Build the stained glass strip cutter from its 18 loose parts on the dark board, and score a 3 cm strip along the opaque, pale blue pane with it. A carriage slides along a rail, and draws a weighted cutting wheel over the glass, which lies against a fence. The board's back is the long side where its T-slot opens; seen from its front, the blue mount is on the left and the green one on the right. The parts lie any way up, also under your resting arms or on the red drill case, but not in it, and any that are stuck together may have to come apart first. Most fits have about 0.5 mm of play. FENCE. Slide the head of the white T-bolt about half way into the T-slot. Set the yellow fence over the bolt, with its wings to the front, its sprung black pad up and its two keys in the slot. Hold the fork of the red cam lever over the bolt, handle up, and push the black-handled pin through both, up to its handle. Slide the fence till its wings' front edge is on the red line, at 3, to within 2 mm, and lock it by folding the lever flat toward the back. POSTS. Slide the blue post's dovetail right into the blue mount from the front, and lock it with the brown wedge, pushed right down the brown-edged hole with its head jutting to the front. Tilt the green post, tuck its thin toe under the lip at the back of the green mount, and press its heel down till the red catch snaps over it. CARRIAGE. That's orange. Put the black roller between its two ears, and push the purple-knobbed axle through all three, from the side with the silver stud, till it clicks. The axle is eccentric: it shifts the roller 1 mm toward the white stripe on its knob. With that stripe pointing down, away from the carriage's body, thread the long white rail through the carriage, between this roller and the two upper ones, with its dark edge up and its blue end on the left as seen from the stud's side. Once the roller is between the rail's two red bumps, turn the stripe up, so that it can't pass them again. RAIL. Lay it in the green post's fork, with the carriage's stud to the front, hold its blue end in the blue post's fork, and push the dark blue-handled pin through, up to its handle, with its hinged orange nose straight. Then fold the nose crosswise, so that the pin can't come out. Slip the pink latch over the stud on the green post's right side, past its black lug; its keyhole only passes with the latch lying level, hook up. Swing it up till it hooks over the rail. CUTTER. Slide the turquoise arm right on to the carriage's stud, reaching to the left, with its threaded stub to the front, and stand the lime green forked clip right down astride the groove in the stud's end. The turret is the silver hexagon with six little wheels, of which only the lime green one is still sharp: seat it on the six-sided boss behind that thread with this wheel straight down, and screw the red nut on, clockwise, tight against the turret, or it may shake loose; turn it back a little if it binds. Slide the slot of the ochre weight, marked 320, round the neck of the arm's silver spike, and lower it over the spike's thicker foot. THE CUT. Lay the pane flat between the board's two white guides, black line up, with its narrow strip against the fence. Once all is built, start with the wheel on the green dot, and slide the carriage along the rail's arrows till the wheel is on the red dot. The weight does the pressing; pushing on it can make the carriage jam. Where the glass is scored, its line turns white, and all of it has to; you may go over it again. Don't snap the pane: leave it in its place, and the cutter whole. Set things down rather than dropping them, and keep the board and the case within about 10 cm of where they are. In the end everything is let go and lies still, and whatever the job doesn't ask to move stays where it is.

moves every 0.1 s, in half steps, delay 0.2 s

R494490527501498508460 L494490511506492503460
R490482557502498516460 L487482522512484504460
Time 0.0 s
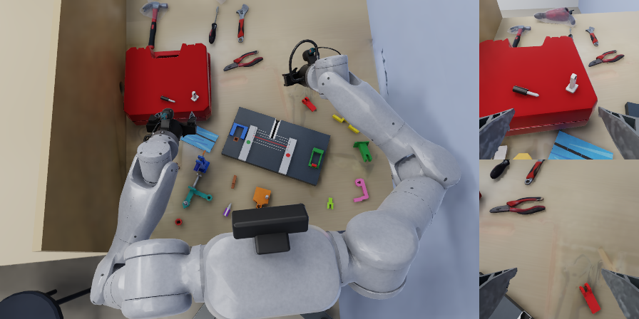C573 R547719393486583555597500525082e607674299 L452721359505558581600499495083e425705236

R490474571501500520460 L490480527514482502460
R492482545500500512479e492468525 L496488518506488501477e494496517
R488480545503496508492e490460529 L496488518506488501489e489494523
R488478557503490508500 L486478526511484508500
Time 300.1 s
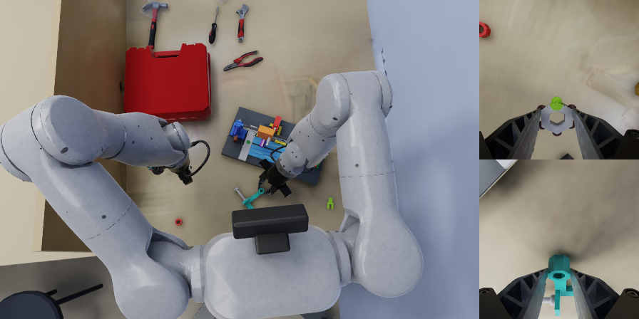C573 R518762304457584468558499418020e552630322 L457739317499600500448500585030e431604292

L546486478502466500490
L546488476500466500490
L546492474500466498490
L546496476500466498490
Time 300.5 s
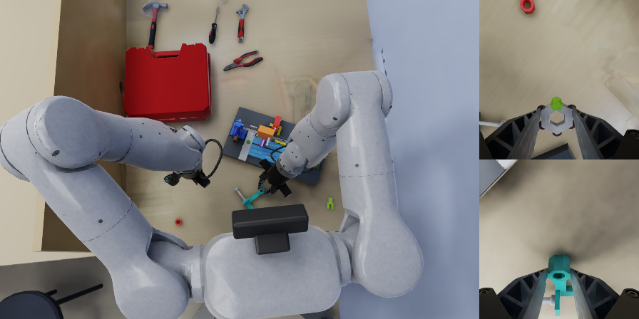C573 R518762304457584468558499418020e552630322 L466735312499600499426500568030e433603292

L546498472500466500490
L546498476500466500490e536498517
L546498474500468500490
L544500476500466502490
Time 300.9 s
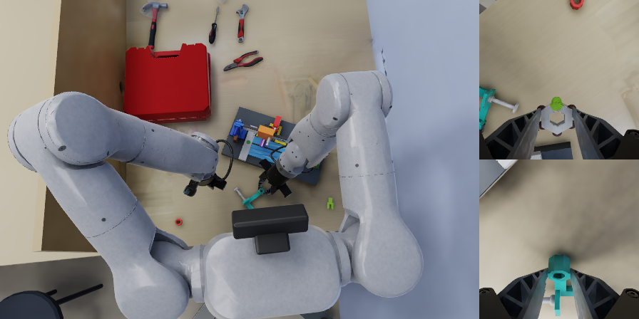C573 R518762304457584468558499418020e552630322 L476734307500600499411500545030e437603294

L546502472498466500490
L546504474500466500490
L546504474500466500490
L548506472500466500490
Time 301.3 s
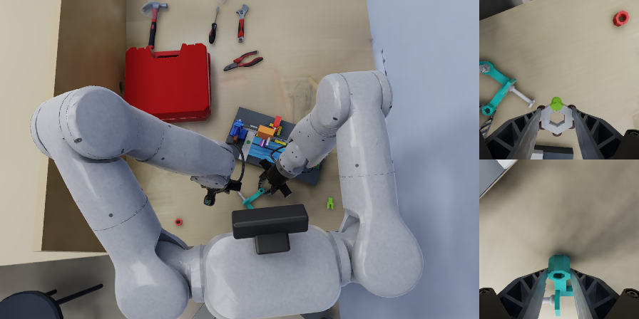C573 R518762304457584468558499418020e552630322 L484734302499600499402500520030e443604298

L548510474500466500490
L546512472498466500490
L546514474500466498490
L548518474500466498490
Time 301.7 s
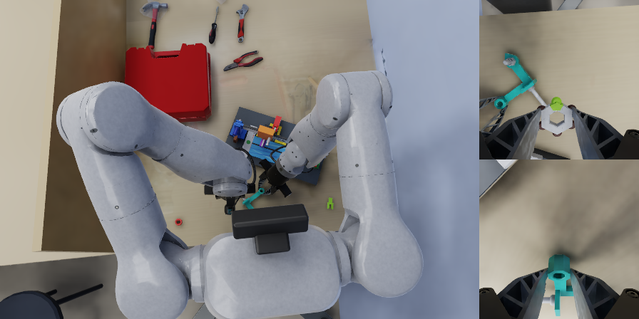C573 R518762304457584468558499418020e552630322 L494736296499600499400499493030e448609302

L548524474498464500490
L550530475498464500490e539550528
L546536474500468498490e539556526
L539538479500474500490
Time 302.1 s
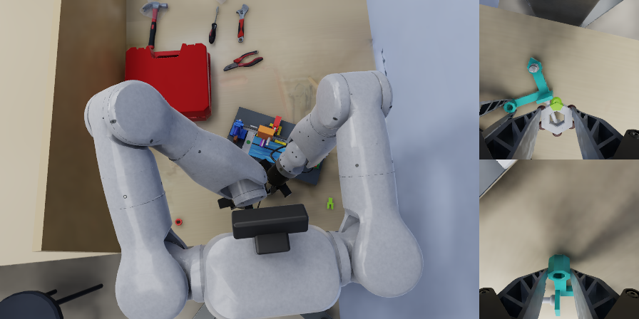C573 R518762304457584468558499418020e552630322 L502740291499600498406499466030e453617308

L531532482498478500490
L524528487500484498490
L518524490500488500490
L513522492500490500490
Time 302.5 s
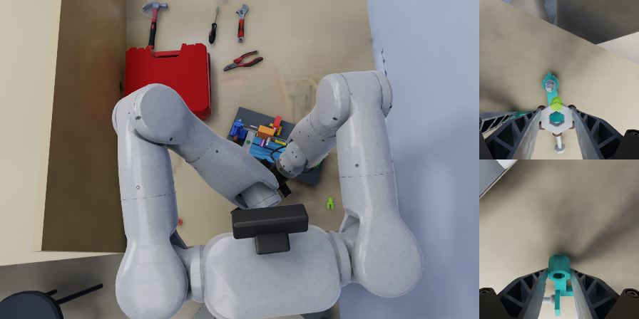C573 R518762304457584468558499418020e552630322 L509746288500600498414499449030e459628312

L513518496500492498490
L509514495500492500490e516508502
L506512499500492500490e520502501
L504512503
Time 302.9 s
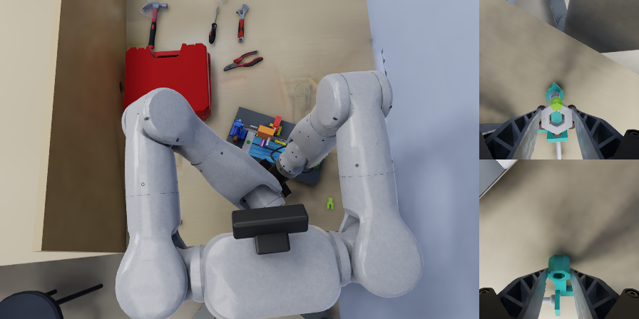C573 R518762304457584468558499418020e552630322 L512750285500600498418499443030e460634313

L504512503502496500490
L504512499500494502490
L502508500
L502504502e508496499
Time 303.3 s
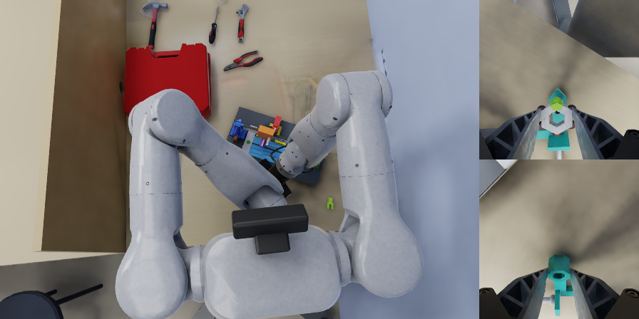C573 R518762304457584468558499418020e552630322 L513752285500600498420499440030e463635314

Le506492499
L497500506
L497500506
L497500506
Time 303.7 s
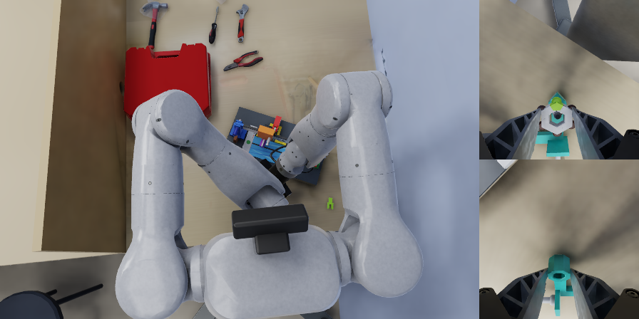C573 R518762304457584468558499418020e552630322 L514753284500600497420498440030e464635314

L497500504
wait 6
L500504500
L498508500
L498510498502502500490
L499510496
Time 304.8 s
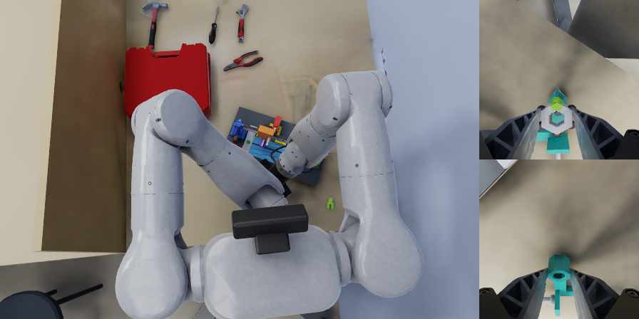C573 R518762304457584468558499418020e552630322 L513753285500600498420499439030e464635314

L501514496e520496499
L500520498e522498499
L498520502
L498520498
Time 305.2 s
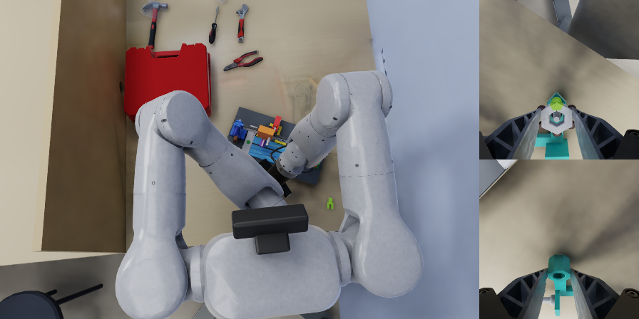C573 R518762304457584468558499418020e552630322 L513756285500600499420499440030e467636314

L501512496
L502508498
L504506501
L502506498e510496499
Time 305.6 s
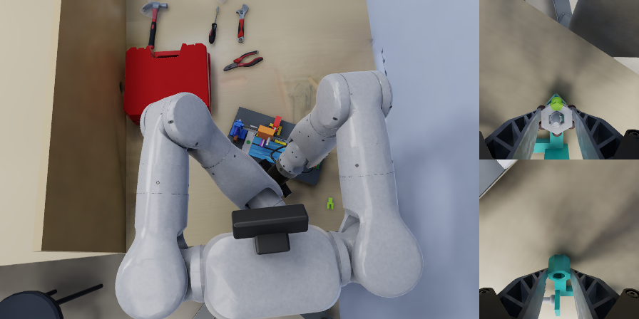C573 R518762304457584468558499418020e552630322 L513759285500600499420499440030e468637314

L501506496e510494499
L498504500
L500504500
L502506502
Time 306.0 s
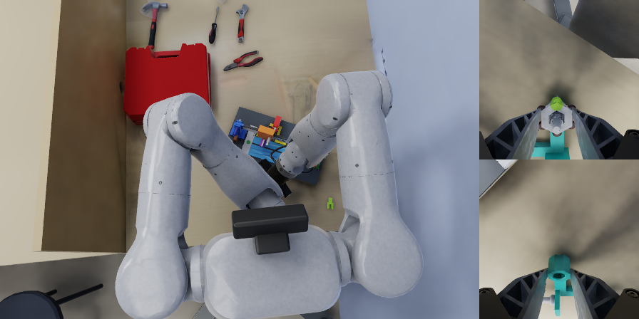C573 R518762304457584468558499418020e552630322 L513760285500600499420499440030e470637314

L502510500
L500510498
L500510500
L500506500
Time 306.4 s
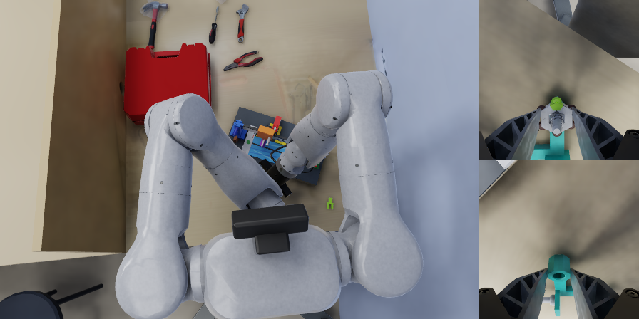C573 R518762304457584468558499418020e552630322 L513761285500600499420499440030e470638314

L500504500
L500504500
L500504500
L500504500
L500504500
L500504500
L500504500
L500504500
L500504500
L500504500
L500504500
L500504500
L500504500500500500514
L500504500500500500512
L500504500500500500510
hold
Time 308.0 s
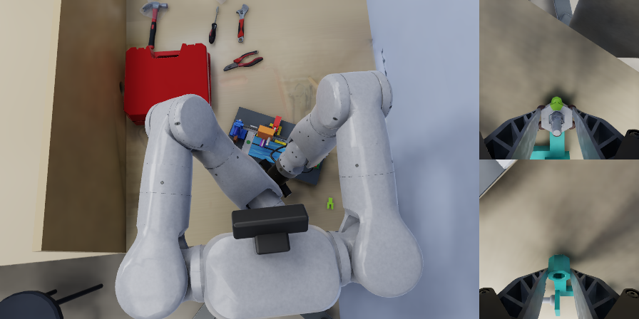C573 R518762304457584468558498418020e552630322 L513762285500600499420499440036e470638314

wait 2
L500478500
L500456500
L502442502
L502442502
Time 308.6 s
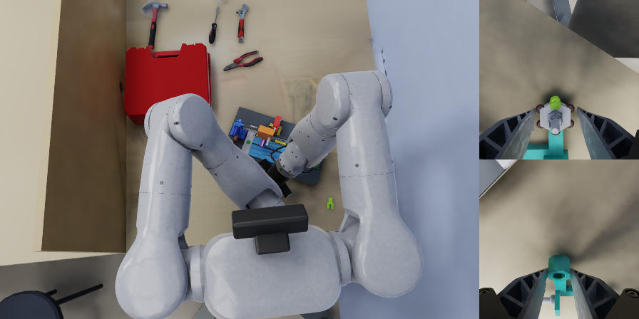C573 R518762304457584468558498418020e552630322 L513760285499600499420499440041e469637314

L472468500500498498500
L442494498500494498500e466470495
L424506493500490502500e466478495
L424506493502490502500
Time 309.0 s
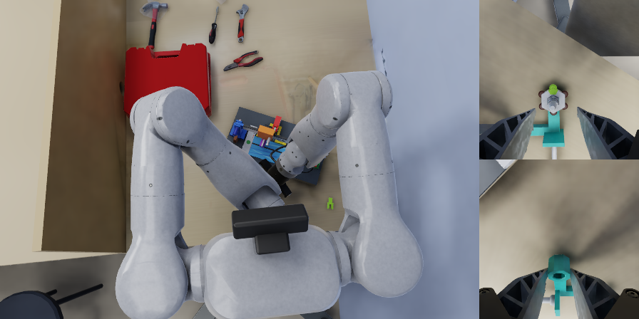C573 R518762304457584468558498418020e552630322 L510752285501600499421500439041e465630313

L424506491500490502500
L424508491500490502500
L426508492500490502500
L425508489498490502500e465484491
